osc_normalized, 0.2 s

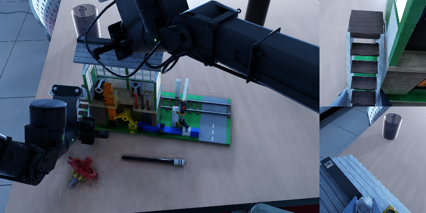R 481 83 246, 72 48 -50, 56 -83 1, 14. L 454 190 38, 86 -15 -49, -18 -98 0, 29. Camera -55 22 601, 70 -2 -72, -3 -100 0

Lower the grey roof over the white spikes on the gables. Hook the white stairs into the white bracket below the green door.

[0.000, 0.000, 0.000, 0.000, 0.000, 0.000, 1.00, -0.001, -0.007, -0.002, 0.000, 0.000, 0.000, 1.00]
